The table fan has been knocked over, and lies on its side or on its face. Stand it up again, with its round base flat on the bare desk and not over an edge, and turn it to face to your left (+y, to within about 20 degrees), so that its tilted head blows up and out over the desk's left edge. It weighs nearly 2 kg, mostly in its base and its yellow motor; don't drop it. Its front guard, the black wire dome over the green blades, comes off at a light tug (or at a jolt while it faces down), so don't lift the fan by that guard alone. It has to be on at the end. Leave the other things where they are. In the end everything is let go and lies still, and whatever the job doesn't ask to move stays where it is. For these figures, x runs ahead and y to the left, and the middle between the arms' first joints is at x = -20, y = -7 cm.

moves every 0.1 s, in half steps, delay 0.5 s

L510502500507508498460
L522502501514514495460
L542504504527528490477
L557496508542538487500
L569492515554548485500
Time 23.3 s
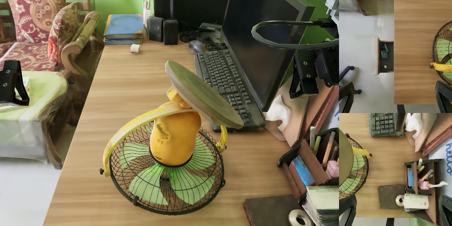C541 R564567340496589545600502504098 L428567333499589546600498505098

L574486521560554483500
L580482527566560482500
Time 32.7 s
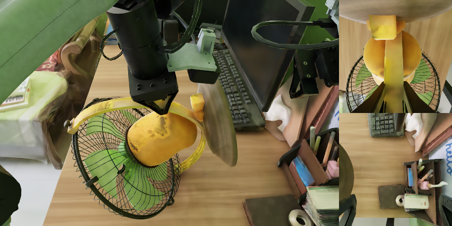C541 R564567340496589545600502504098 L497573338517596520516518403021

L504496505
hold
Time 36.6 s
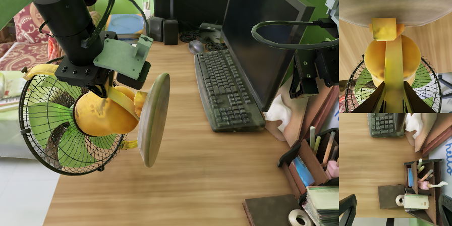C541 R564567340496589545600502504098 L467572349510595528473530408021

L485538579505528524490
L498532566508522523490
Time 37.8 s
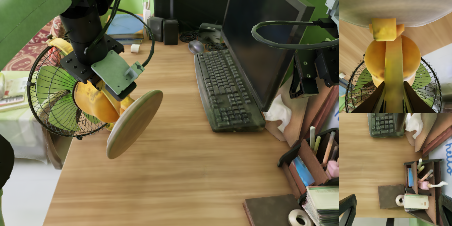C541 R564567340496589545600502504098 L464581364494594534437523426021

L527542498514490535490
L523546500514490538490
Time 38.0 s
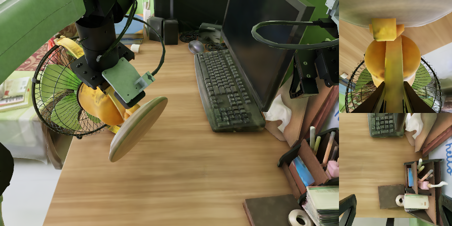C541 R564567340496589545600502504098 L469583363487592537434520428021

L517550500513490540490
L513546500512490544490
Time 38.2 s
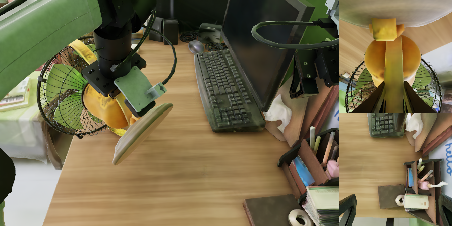C541 R564567340496589545600502504098 L473585361482590540432518429021

L509544502511488548490
L504544501512490554490
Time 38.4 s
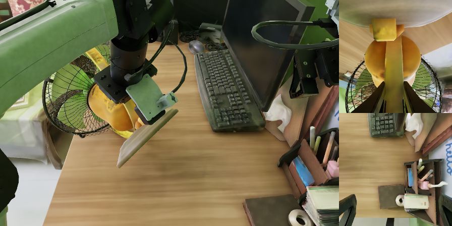C541 R564567340496589545600502504098 L477587360478588542431517430021

L500544500513490560490
L494542498514490561490
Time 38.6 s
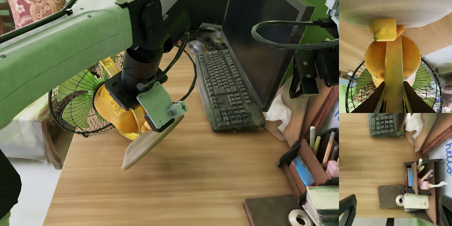C541 R564567340496589545600502504098 L481588359476586545430517431021

L488540499514492561490
L481534498513492560490
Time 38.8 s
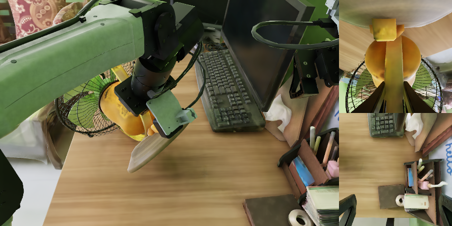C541 R564567340496589545600502504098 L485589357475584547429517432021

L469530502511492556490
L467532500509492557490
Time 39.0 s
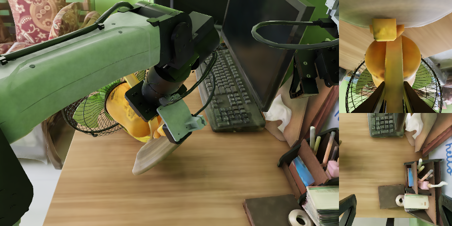C541 R564567340496589545600502504098 L489591357472582550428516432021

L466534499509492557490
L467536498510492560490
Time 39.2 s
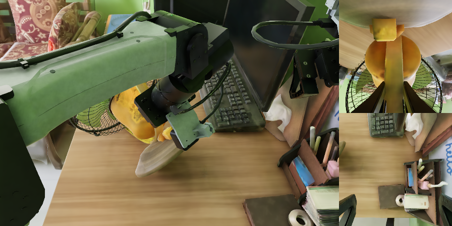C541 R564567340496589545600502504098 L492593356468579552427515433021

L468538499511494561490
L468540496513494562490
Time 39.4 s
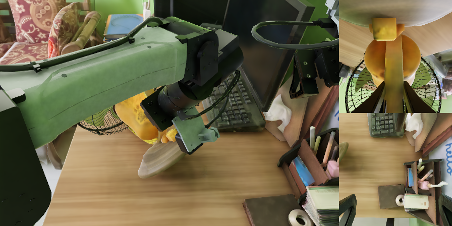C541 R564567340496589545600502504098 L493593355468578553426515434021

L466538499511494561490
L460538503508492559490
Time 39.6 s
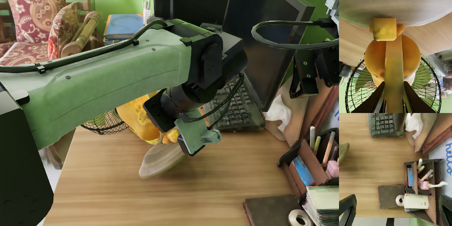C541 R564567340496589545600502504098 L494593355467577554426514434021

L456536505508492556490
L455536506506492555490
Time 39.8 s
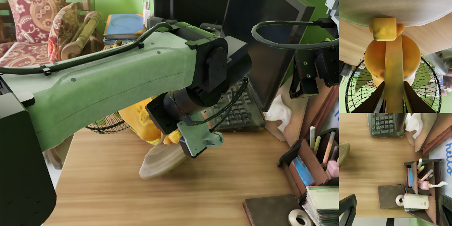C541 R564567340496589545600502504098 L495593354465576556425514435021

L454536508506492555490
L454536508506492555490
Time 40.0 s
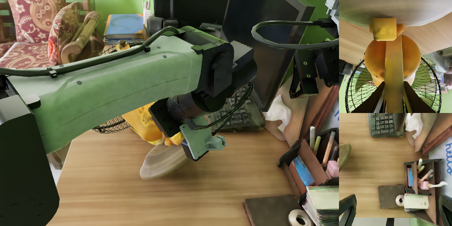C541 R564567340496589545600502504098 L496593353464574557425513436021

L454534508506492552490
L456534505501494548490
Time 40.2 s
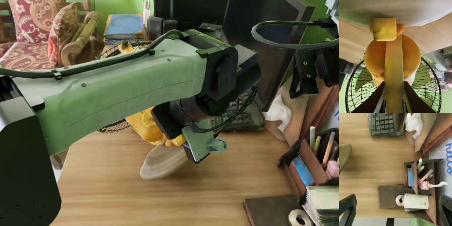C541 R564567340496589545600502504098 L497593353464574557424513436021

L459534502496494542490
L462534497491496536490
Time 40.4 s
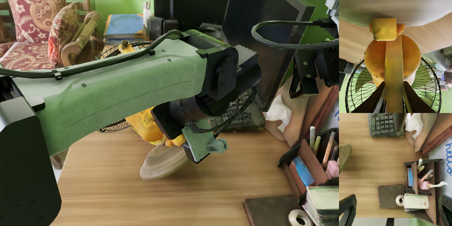C541 R564567340496589545600502504098 L497593353463573558424513436021

L466536492486498529490
L472538484479500522490
